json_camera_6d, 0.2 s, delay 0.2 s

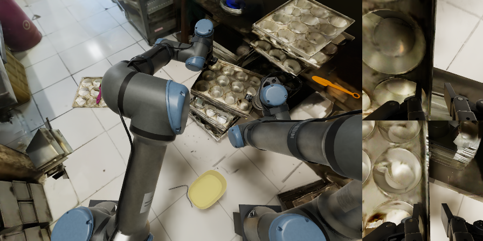R 379 -85 847, 24 -1 97, 87 44 -22, 29. L 143 -329 970, 16 14 98, -88 -43 21, 30. Camera 1007, -1 -44 -90
{"right": {"position": [0.379, -0.085, 0.847], "rotation": [0.420, -0.900, -0.115, 0.874, 0.436, -0.215], "gripper": 0.029}, "left": {"position": [0.143, -0.329, 0.970], "rotation": [-0.450, 0.892, -0.050, -0.878, -0.431, 0.208], "gripper": 0.030}}

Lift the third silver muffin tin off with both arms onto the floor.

{"right": {"position": [0.379, -0.086, 0.851], "rotation": [0.420, -0.900, -0.117, 0.874, 0.436, -0.214], "gripper": 0.030}, "left": {"position": [0.143, -0.329, 0.970], "rotation": [-0.450, 0.892, -0.049, -0.878, -0.431, 0.208], "gripper": 0.030}}
